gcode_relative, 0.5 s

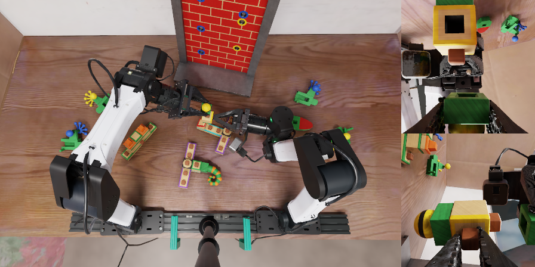R 303 -25 168, 21 98 -1, -16 5 99, 13. L 305 16 236, -4 -84 -54, 96 -18 21, 28. Camera 0 21 873, 34 1 -94, 0 -100 -1

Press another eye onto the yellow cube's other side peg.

T1 G91 G1 X0.0 Y0.0 Z0.0 A0.0 B0.0 C0.0 S0.0
T2 G91 G1 X1.9 Y0.5 Z-12.9 A0.2 B-0.1 C0.2 S17.6
